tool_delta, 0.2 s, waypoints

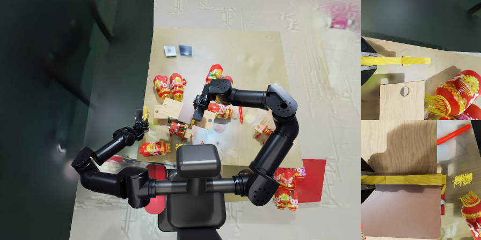R 100 976 407, -13 99 4, -93 -13 34, 12. L -269 1185 400, -1 78 63, 100 -1 2, 12. Camera 1326, -1 95 32, 100 1 0

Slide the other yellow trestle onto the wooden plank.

R500500500500500500488 L539524457493501509488
